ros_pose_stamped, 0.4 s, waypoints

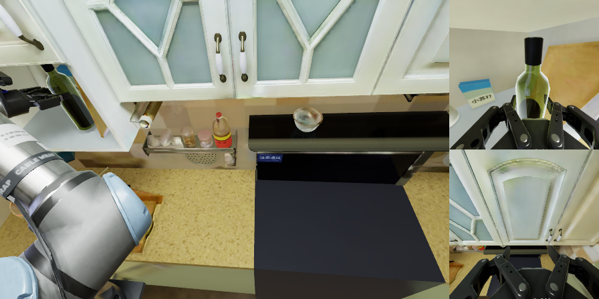R 370 -528 1194, 84 1 -55, 1 -100 0, 87. L 608 658 863, 81 -47 -34, -50 -86 0, 68. Camera -2 -1 1292, 64 14 -76, 9 -99 -11
right_pose: {position: {x: 0.3697, y: -0.5277, z: 1.1940}, orientation: {x: -0.880, y: -0.005, z: -0.475, w: 0.002}}
right_gripper: {position: 0.0875}
left_pose: {position: {x: 0.6081, y: 0.6584, z: 0.8632}, orientation: {x: 0.791, y: -0.213, z: 0.554, w: 0.151}}
left_gripper: {position: 0.0676}

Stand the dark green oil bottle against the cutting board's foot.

left_pose: {position: {x: 0.6171, y: 0.6514, z: 0.8555}, orientation: {x: 0.791, y: -0.214, z: 0.553, w: 0.151}}
left_gripper: {position: 0.0279}
